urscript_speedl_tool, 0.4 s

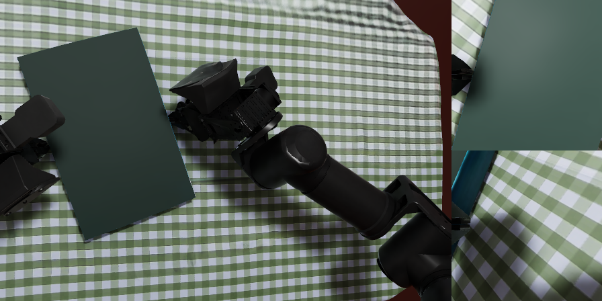R 170 833 92, -39 92 4, 54 26 -80, 0. L -75 833 24, 39 91 14, 57 -12 -81, 0. Camera 867, 31 95 3, 95 -31 0

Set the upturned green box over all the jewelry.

speedl(in_tool([0.004, 0.004, 0.013, 0.01, -0.01, 0.01]), a=5) # right
rq_move(255) # right
speedl(in_tool([-0.006, -0.002, 0.013, 0.01, 0.01, 0.00]), a=5) # left
rq_move(255) # left
